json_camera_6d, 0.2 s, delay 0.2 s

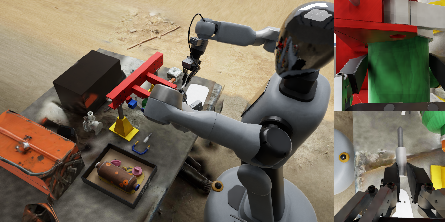R 92 -136 1428, -32 90 30, -83 -42 36, 14. L -30 -90 1385, -48 -45 75, 24 76 61, 76. Camera 1189, 1 -66 -75
{"right": {"position": [0.092, -0.136, 1.428], "rotation": [-0.453, 0.137, -0.881, -0.833, -0.417, 0.363], "gripper": 0.014}, "left": {"position": [-0.030, -0.090, 1.385], "rotation": [0.844, -0.474, 0.252, 0.243, 0.755, 0.608], "gripper": 0.076}}

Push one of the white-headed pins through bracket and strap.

{"right": {"position": [0.078, -0.152, 1.405], "rotation": [-0.447, 0.142, -0.883, -0.835, -0.420, 0.355], "gripper": 0.000}, "left": {"position": [-0.029, -0.092, 1.384], "rotation": [0.846, -0.471, 0.248, 0.240, 0.753, 0.612], "gripper": 0.035}}
